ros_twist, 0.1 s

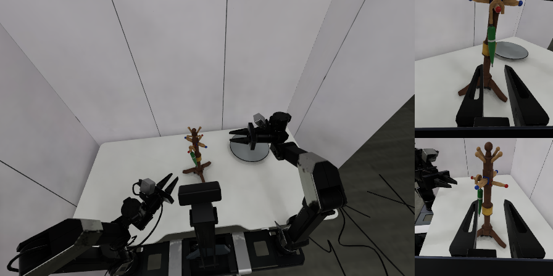R 326 -143 297, 13 99 -2, 99 -13 -1, 35. L 222 108 202, 78 -62 2, -62 -78 13, 29. Camera -122 -13 809, 66 -4 -75, -10 -99 -3

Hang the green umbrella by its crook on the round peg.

finished: true
